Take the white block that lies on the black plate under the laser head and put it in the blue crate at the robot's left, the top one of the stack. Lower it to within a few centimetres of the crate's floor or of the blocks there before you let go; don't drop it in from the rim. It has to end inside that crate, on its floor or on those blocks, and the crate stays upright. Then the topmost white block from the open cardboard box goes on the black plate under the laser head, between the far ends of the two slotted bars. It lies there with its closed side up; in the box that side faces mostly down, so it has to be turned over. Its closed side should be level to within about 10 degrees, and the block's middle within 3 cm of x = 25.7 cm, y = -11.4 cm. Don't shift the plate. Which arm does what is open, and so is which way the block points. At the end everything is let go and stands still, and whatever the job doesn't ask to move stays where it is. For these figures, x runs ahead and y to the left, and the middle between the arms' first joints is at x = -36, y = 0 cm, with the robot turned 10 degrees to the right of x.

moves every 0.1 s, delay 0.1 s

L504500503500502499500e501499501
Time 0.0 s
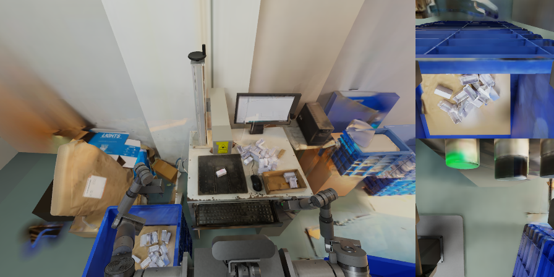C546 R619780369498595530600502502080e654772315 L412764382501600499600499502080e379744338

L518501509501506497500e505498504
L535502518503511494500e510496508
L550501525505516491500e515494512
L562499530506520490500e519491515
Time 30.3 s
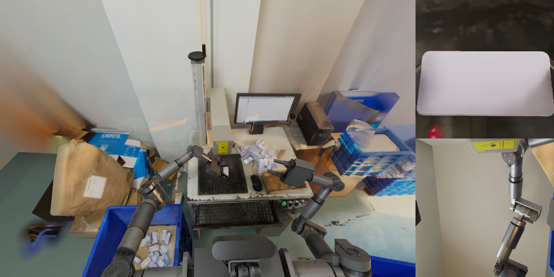C546 R571684380405486528486599500079e618765336 L523760423567574497496500400065e421706364

L479500517501495508500e502488501
L493499506500498503500e501495500
hold
hold
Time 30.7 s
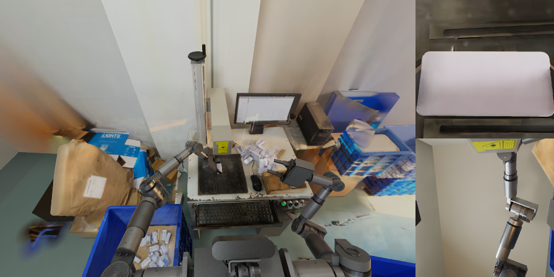C546 R571684380405486528486599500079e618765336 L515761429559581502503500400065e423701364

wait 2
L501506500
L502512500
L502514499
L502514499e504523497
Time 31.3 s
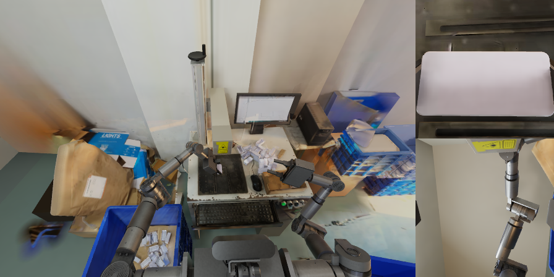C546 R571684380405486528486599500079e618765336 L515763429558581502503500400065e423703364

L502510499e505524497
L505506497
L502504498
L500502500500500500516
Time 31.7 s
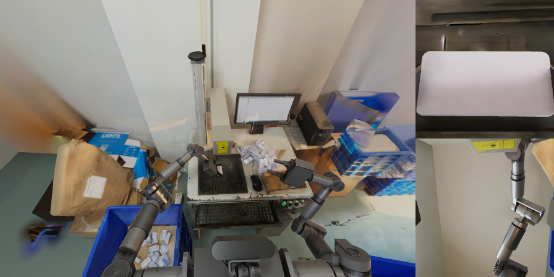C546 R571684380405486528486599500079e618765336 L516767429558581502503500400065e425709363

L500500500500500500516e502508498
L500500500500500500505e502508498
L503500498
hold
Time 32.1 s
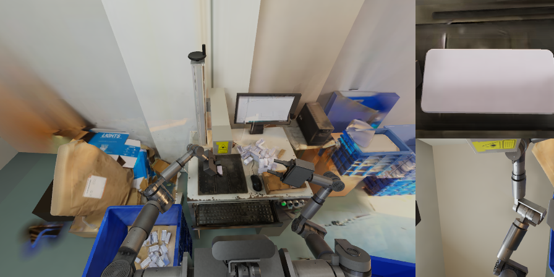C546 R571684380405486528486599500079e618765336 L515768430558581502503500400080e426711363

hold
L496486501
L493471500
L482459501
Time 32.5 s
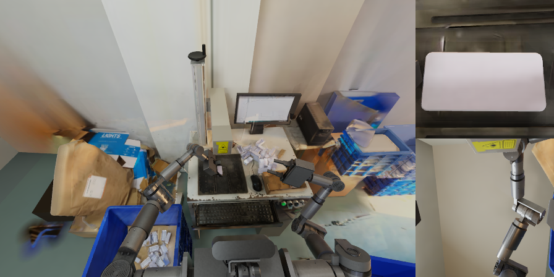C546 R571684380405486528486599500079e618765336 L515764429558581501503500400080e424709363

L473454502e482491501
L473459503e485495500
L479466502
L488481502
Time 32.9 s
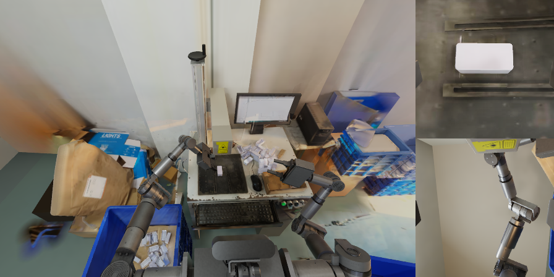C546 R571684380405486528486599500079e618765336 L505747428558581501503500400080e419705363

L496494502
hold
hold
hold
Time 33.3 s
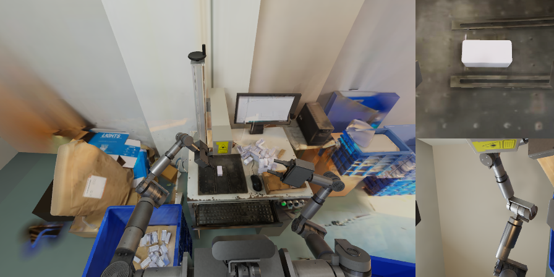C546 R571684380405486528486599500079e618765336 L503744429558581502503500400080e417703364

hold
hold
hold
hold
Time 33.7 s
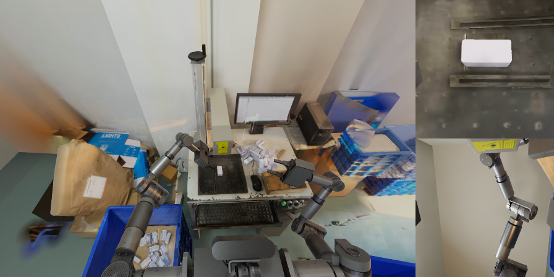C546 R571684380405486528486599500079e618765336 L503744429558581502503500400080e417703364

hold
hold
hold
hold
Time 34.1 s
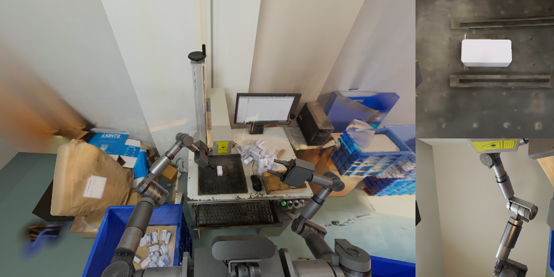C546 R571684380405486528486599500079e618765336 L503744429558581502503500400080e417703363

hold
hold
hold
hold
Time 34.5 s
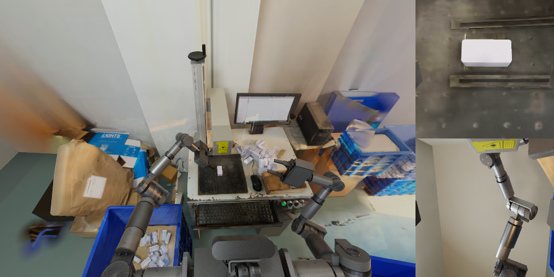C546 R571684380405486528486599500079e618765336 L503744429558581502503500400080e417703363

done
